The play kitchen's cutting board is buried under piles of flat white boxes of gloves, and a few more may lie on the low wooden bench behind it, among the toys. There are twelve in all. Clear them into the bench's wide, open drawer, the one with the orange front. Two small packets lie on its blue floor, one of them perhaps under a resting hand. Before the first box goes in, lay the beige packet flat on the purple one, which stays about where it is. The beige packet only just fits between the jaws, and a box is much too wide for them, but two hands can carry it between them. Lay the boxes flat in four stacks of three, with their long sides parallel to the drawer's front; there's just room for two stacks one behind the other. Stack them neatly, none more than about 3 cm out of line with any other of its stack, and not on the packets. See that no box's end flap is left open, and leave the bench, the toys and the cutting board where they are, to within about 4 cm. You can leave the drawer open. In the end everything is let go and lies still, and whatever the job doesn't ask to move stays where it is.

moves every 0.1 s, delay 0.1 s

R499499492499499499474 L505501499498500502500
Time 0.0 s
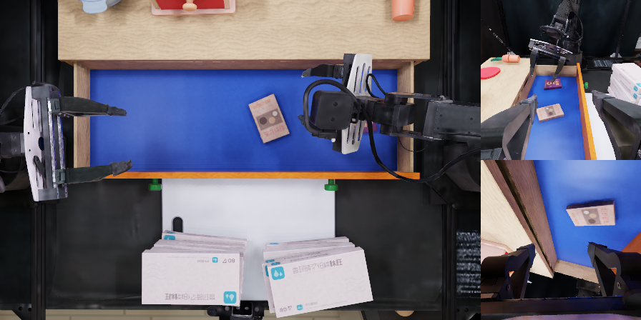C589 R528659283437574525494528404061 L464625262600503506506496400060

R498498484497499499474 L509500498496501505500
R498496469496497498485 L517501497493501508500
R496493458494496499500 L522500498491500510500
R494489461495496500500 L521499499492500509500
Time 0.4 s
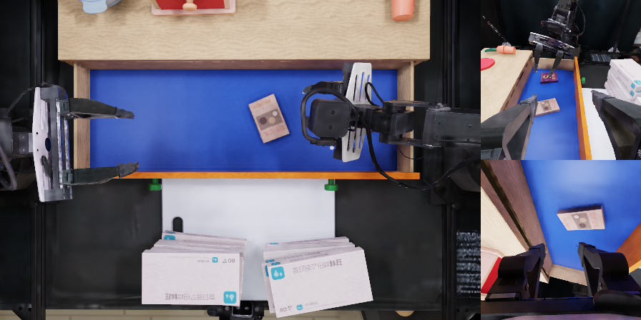C589 R529661277441578522496525403035 L467627261599510505506491401060

R495485462495496501500 L521499498492500509500
R498484460495497500500 L522500499492499510500
R499484457495497500500 L523500499492499511500
R502484455495496500500 L522500499491498511500
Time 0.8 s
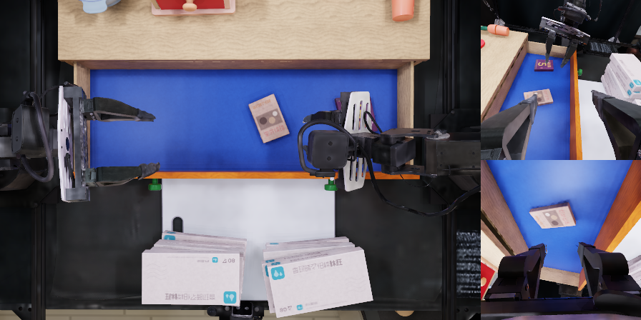C589 R530661266443581516500519402035 L473628260597522504508483402060

R504484456495496499500 L522500500491497510500
R506483457495496499500 L522500501491497510500
R509483457495496499500 L522501501491496510500
R511483457495497499500 L521500501491495510500
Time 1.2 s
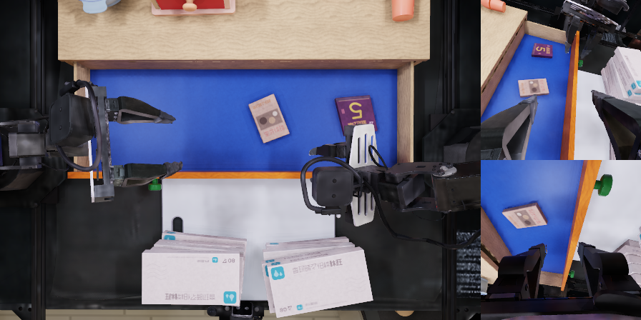C589 R533659250447584509505513401035 L480631260592539504515473405060

R512483458495497499500 L520501501493495510500
R515483459496496498500 L519501502494494510500
R518483460496496498500 L519501503495493510500
R519483461496497498500 L519501504495494510500
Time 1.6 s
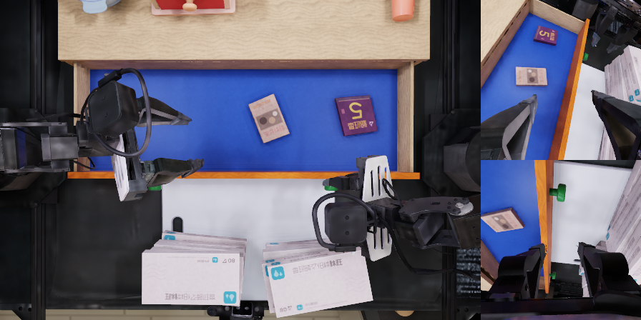C589 R539656237451587504508509401035 L486635261585552506527466410060

R522483463496497498500 L518500504495493509500
R524482464496496498500 L518500505494492509500
R525483465496496498500 L517500505495491508500
R527483468497497497500 L516500505496491508500
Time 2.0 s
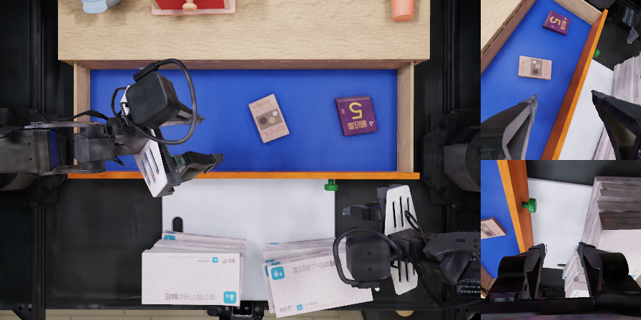C589 R547653225456590500511505401035 L492638262576565510541465416060

R529483469498497497500 L516499505497491508500
R530483471498497497500 L515499506497490507500
R532482473498497498500 L515499506497489507500
R534482476498497497500 L515500506497488508500
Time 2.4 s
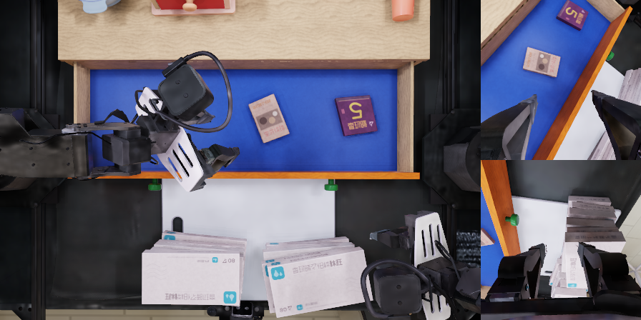C589 R558651216462592498513503401035 L496642264565574515556467424060

R532483479498497498500 L513499506498490507500
R528484483498497498500 L513501508498487507500
R526485486499497498500 L514502509498484508500
R516487490 L515503509499482509500
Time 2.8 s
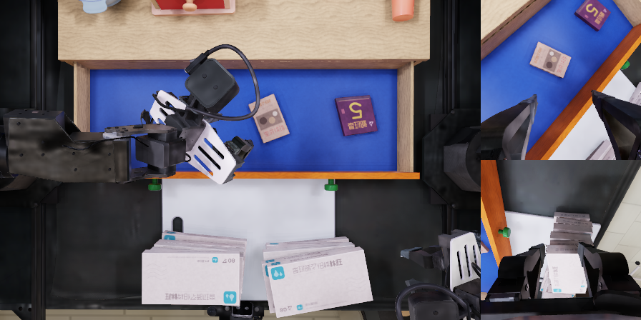C589 R569647210466594497516503401035 L500646266553582521571471435060

R507490493 L515502510500482509500
R501491495497500502500 L513501510501481508500
R500492495497500502500 L511501510502480507500
R500492495498499502500 L510500509503480506500
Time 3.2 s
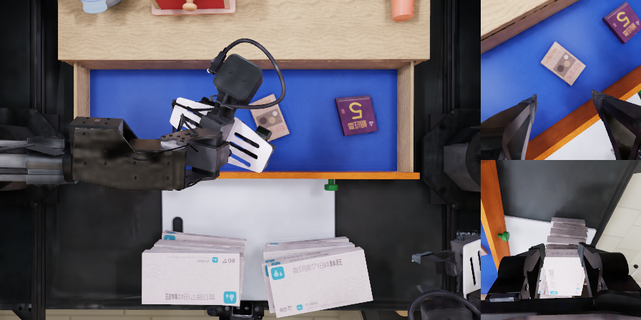C589 R572646209468595497516503401035 L504651269534589531587482455060

R500493495 L509500509503480506500
R499494496 L508500509504480505500
R499496498 L507500509505480505500
L506499508506479504500
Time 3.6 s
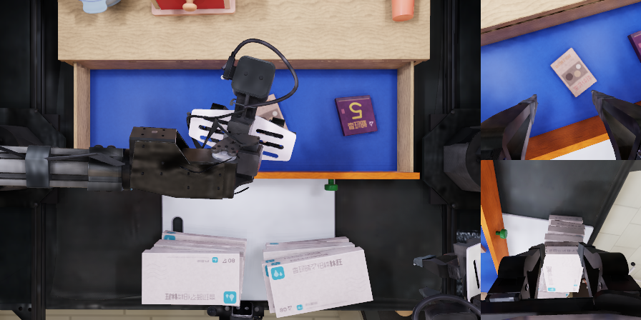C589 R572645208467594496517502402035 L506656271516590540597493478060

L506499508507479503500
L506500507508479502500
L506501507508479502500
L506504505509479502500
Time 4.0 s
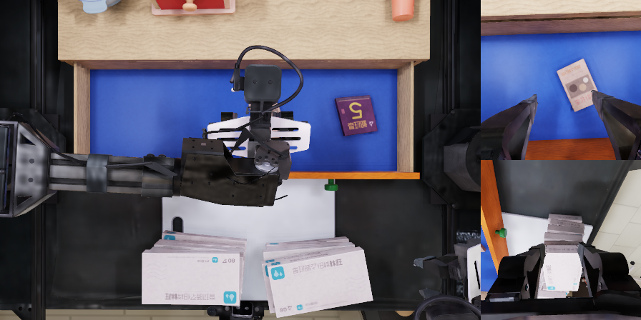C589 R572644208466594495517501402035 L508661273498587549600500504060

L507506505509480501500
L508509504509483500500
L510508503507486499500
L509506503506489499500
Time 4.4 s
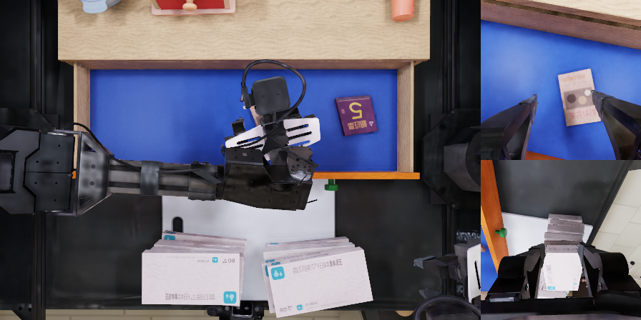C589 R572644208466594495517501402035 L510669274482581555596503526060

L508502503505491498500
L507498503504495497500
L507495502502497497500
L507493502501498497500
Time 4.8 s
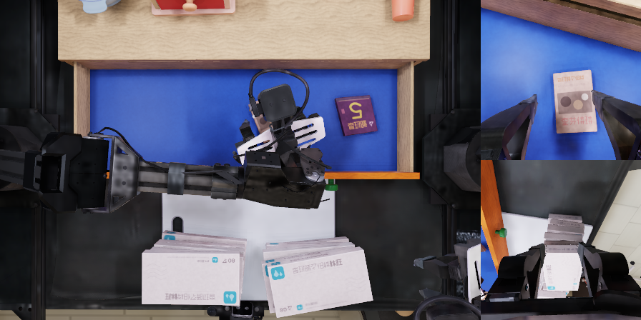C589 R572644208466594495517501402035 L512675275476579557594503534060

L506492502501498497500
L506491503502498497500
L506491503502498497500
L505490503501498496500
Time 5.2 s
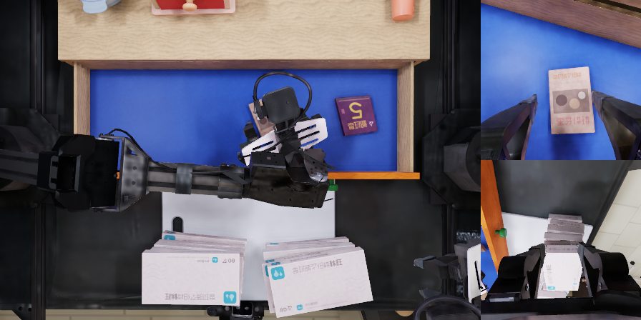C589 R572644208466594495517501402035 L513678275475578557594504535060

L504487503501499496500
L503485503501499496500
L502485502501499497500
L501484503501499497500
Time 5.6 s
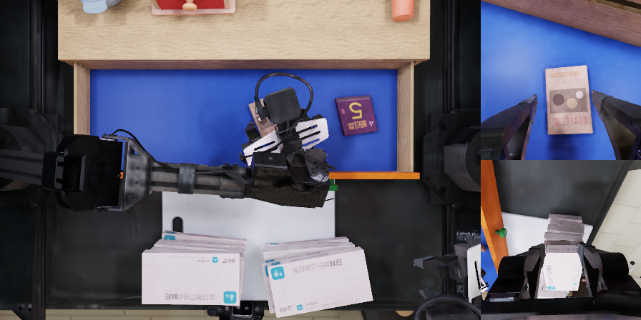C589 R572644208466594495517501402035 L514680275476578557593503535060

L501484503501499497500
L502484503501499497500
L502485502501499497500
L501487501
L502490501
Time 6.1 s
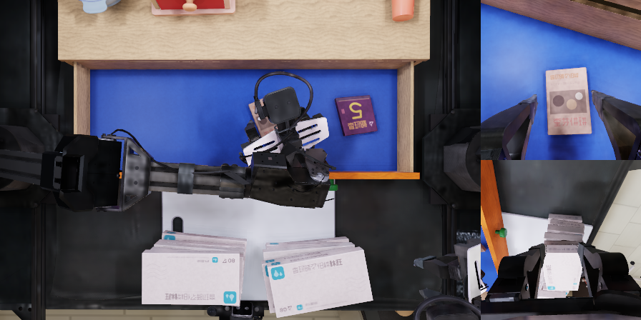C589 R572644208466594495517501402035 L514678275476578558593502536060

L501494500
hold
hold
hold
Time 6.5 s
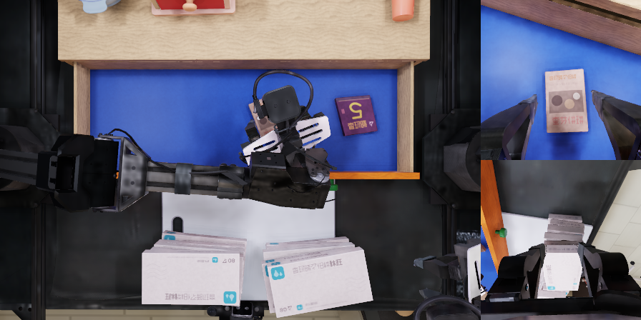C589 R572644208466594495517501402035 L515676275477578558593500536060

hold
L501505501
L501509501500499500500
L501511502
L500512502
L500514502
L499518501
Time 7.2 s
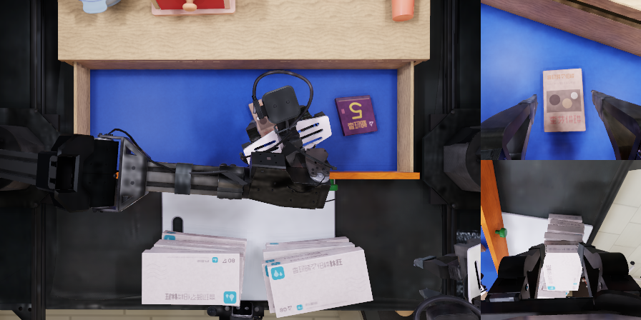C589 R572644208466594495517501402035 L515676275478578558593498537060

L498520501
L497519502
L497517501499500503500
L497515501499500503500
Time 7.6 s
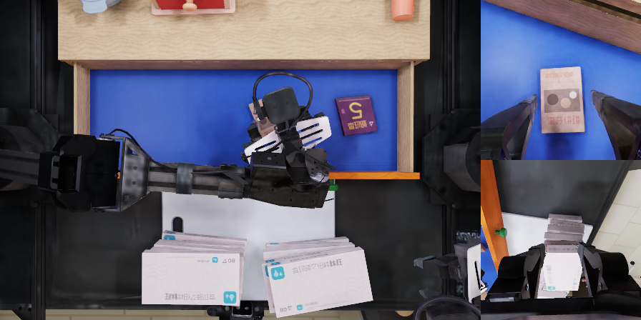C589 R572644208466594495517501402035 L516678275479579558593497537060

L497513501499500503500
L497512502500499503500
L497512502
L498510502
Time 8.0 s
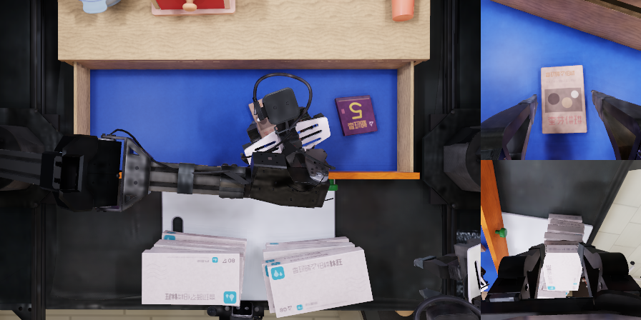C589 R572644208466594495517501402035 L515680275478579558593499537060

L499505502
L499503502
hold
hold
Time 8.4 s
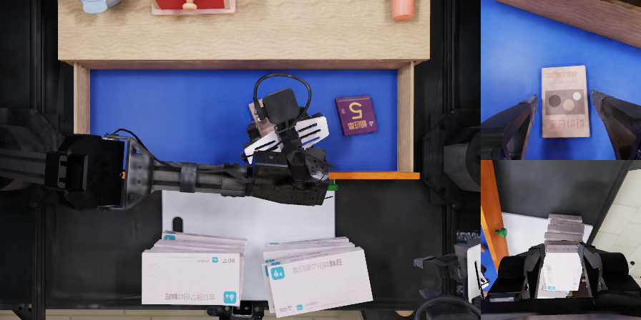C589 R572644208466594495517501402035 L515682275477578558593500537060

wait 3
L500504500
L500509500
L499512500
L498514500
L498511500
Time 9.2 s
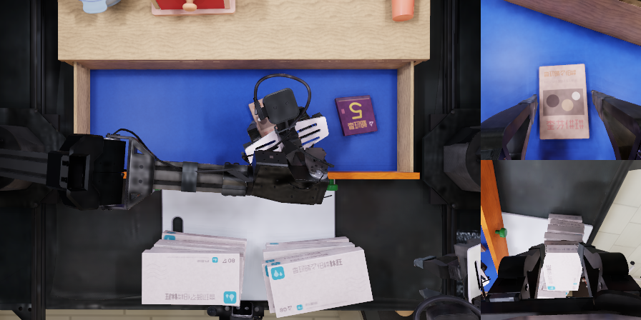C589 R572644208466594495517501402035 L516684276477578558593499538060

L497510500
L497506500500500501488
L497504500500500501488
L498502500500500501491
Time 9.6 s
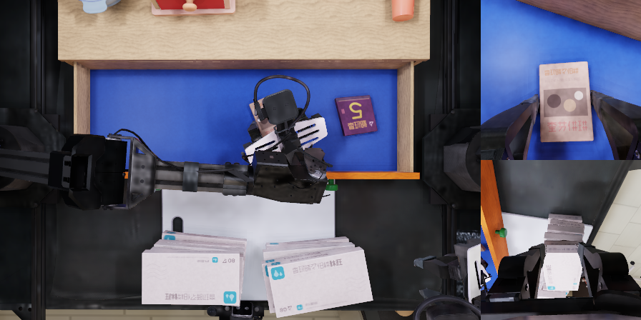C589 R572644208466594495517501402035 L516686276477578558593500537057

L497503500500500501492
L497503500500500501492
L499494500
L500485500500501501490
L508480501500508500490
L517475501500515499490
L523475501500520498490
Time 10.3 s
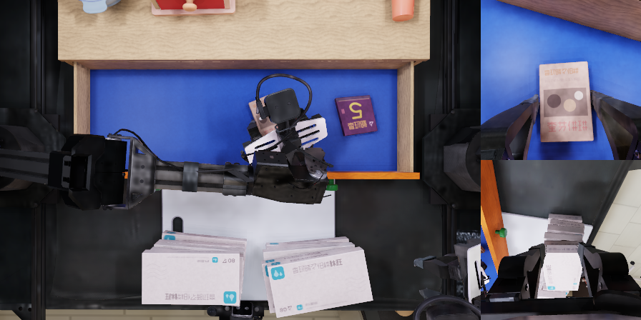C589 R572644208466594495517501402035 L516684276477578558594503533056

L525476500500522496490
L524480499500522496490
L521485497500523497490
L519489496500524498490
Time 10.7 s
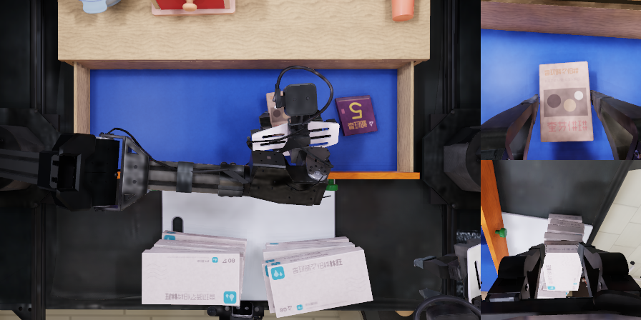C589 R572644208466594495517501402035 L523680278493579561600502509056

L519489496501524498490
L518489496501523498490
L518489496501523498490
L518489495500524498490
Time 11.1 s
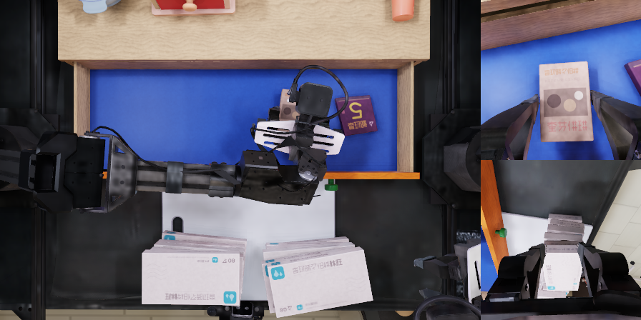C589 R572644208466594495517501402035 L528680278509579561598503482056

L517488496500524497490
L517489497500523497490
L516488501500522497490
L516489502501522498490
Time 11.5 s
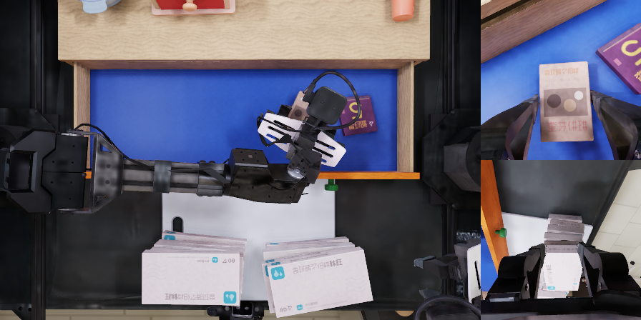C589 R572644208466594495517501402035 L533680276526579555589502454056

L516489502500522498490
L516490501500522497490
L517489499499523497490
L518488499499522497490
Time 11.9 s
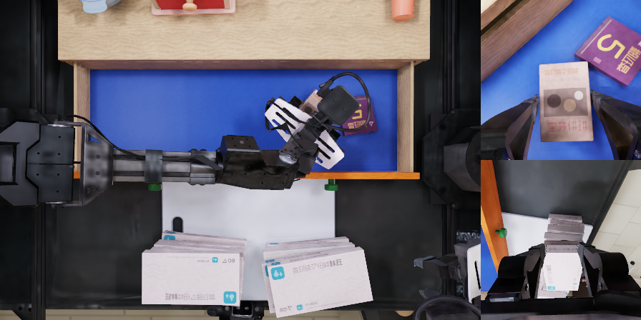C589 R572644208466594495517501402035 L538681277540580546573503432056

L518488500499522497490
L518488499499522497490
L519488499499521497490
L521487500499521496490
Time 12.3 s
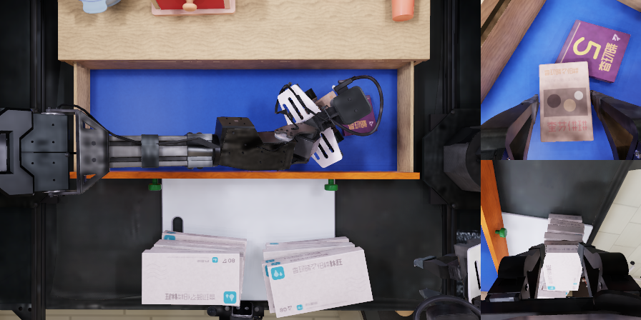C589 R572644208466594495517501402035 L543681277550581532551503414056

L525487499499521496490
L530489499498517496490
L530493499498512497490
L527494499498509497490
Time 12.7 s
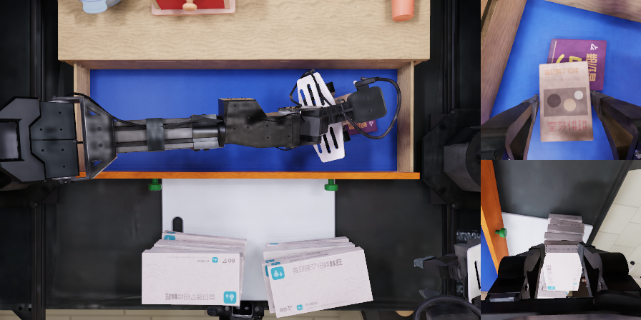C589 R572644208466594495517501402035 L550680277556581519528502404056

L522493498499507497490
L516492499499504497490
L513493499499502497490
L513495499
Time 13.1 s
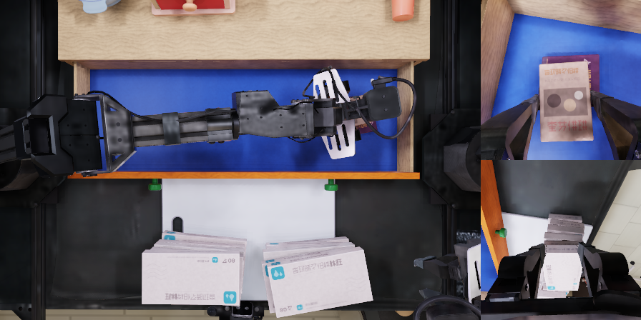C589 R572644208466594495517501402035 L556680277557581514521501402056

L513496499
L513495500
L513494500
L513494500
